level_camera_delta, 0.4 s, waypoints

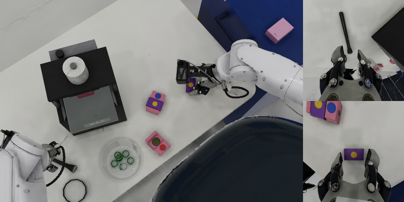R 138 1026 396, -49 87 4, 8 0 100, 67. L -293 977 142, 3 98 17, 50 -17 85, 34. Camera 1052, 0 95 31, 100 0 0

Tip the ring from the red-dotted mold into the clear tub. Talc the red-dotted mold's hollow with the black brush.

R500500499500500500503 L474521501482487507501
